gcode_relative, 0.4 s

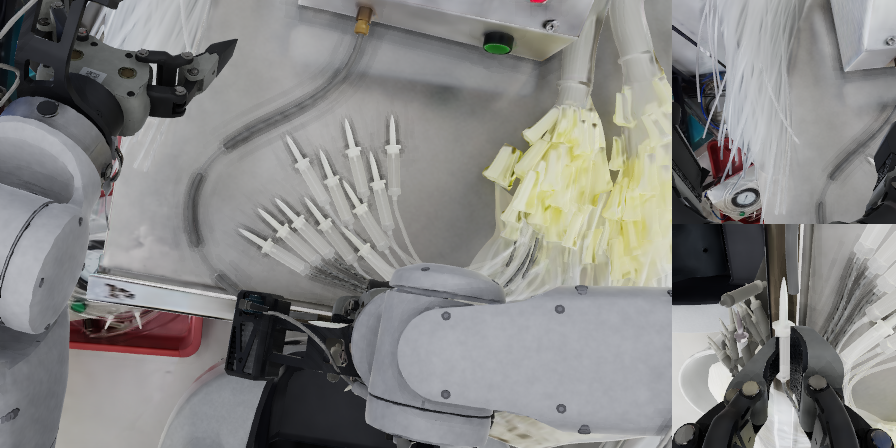R 220 39 36, -6 17 -98, 100 0 -7, 6. L 450 240 155, 77 -13 -62, -17 -99 -1, 121. Camera 288 72 754, 4 0 -100, 15 -99 0

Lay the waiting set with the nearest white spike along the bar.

T1 G91 G1 X0.4 Y-0.1 Z0.0 A0.0 B0.0 C0.0 S23.6
